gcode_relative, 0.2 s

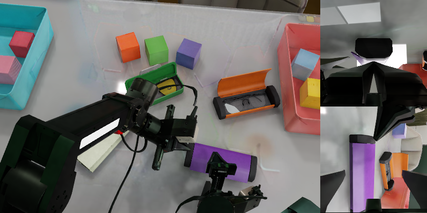R 356 -99 68, 89 4 -45, 45 -4 89, 97. L 414 -40 51, -13 -77 -62, 99 -16 -1, 0. Camera 137 2 762, 48 4 -87, 8 -100 0

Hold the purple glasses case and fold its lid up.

T1 G91 G1 X5.9 Y-0.7 Z-5.7 A0.1 B-0.1 C0.0 S97.2
T2 G91 G1 X-0.2 Y1.4 Z-6.8 A0.5 B0.1 C0.0 S0.0
